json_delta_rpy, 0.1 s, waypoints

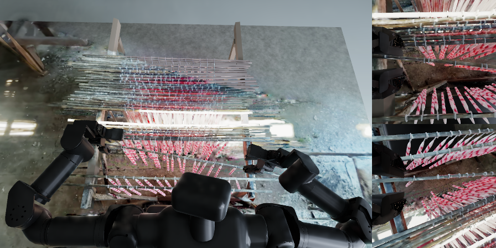R 287 -239 738, 14 39 -91, 97 -25 4, 30. L 366 412 748, 5 -7 -100, -100 6 -5, 25. Camera 18 54 1859, 38 -1 -92, 1 -100 1

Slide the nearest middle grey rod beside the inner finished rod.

{"right": {"position": {"x": -3.5, "y": 1.8, "z": -4.0}, "rotation": {"roll": -1.3, "pitch": 0.9, "yaw": 1.5}, "grip": 0.35}, "left": {"position": {"x": 2.6, "y": -1.2, "z": -4.7}, "rotation": {"roll": 1.6, "pitch": 1.0, "yaw": -2.1}, "grip": 0.29}}
